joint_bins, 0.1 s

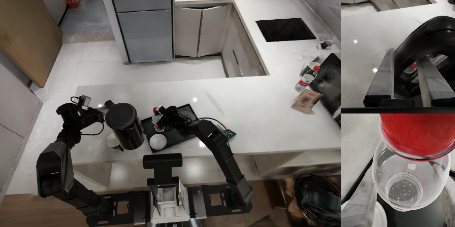R joints 38 134 -77 -29 8 -6, 445 43 124, 58 65 -49, 74 -67 -1, 62. L joints 8 94 -58 -14 -51 -2, 401 261 318, 68 -69 -27, -60 -72 35, 29. Camera -107 -22 1022, 54 -1 -84, -6 -100 -2

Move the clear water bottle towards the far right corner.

127 124 121 140 129 128 55 128 128 128 128 128 128 0
